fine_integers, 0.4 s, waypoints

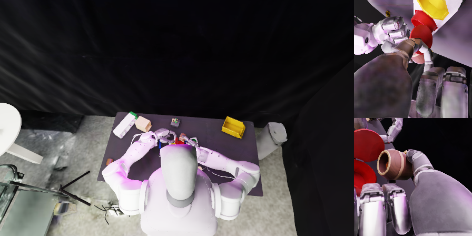R 465 -12 85, 56 83 3, -19 9 98, 44, tips -48 -70 200, -47 -128 201, -25 -78 97, -4 -80 91, 14 -84 82. L 450 54 75, -20 -73 -65, 97 -26 -1, 12, tips -39 91 189, -40 113 191, -22 83 95, -3 85 90, 15 90 78. Camera -93 -1 1357, 50 3 -87, 4 -100 -1
46466,-1220,8531,3580,18336,17709,4435,-4754,-6964,19958,-4746,-12765,20071,-2543,-7839,9686,-441,-7995,9058,1406,-8450,8174,45041,5365,7468,19566,15020,-9101,1177,-3861,9131,18925,-3963,11320,19093,-2223,8332,9542,-309,8494,8962,1531,8999,7813

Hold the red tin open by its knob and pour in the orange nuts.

45979,-1023,8426,2259,17963,16702,3002,-4754,-6957,19958,-4742,-12753,20070,-2543,-7839,9686,-439,-7992,9062,1403,-8456,8169,45039,5378,7472,19572,15011,-9110,606,-3864,9124,18929,-3961,11317,19091,-2223,8332,9542,-309,8494,8962,1531,8999,7813
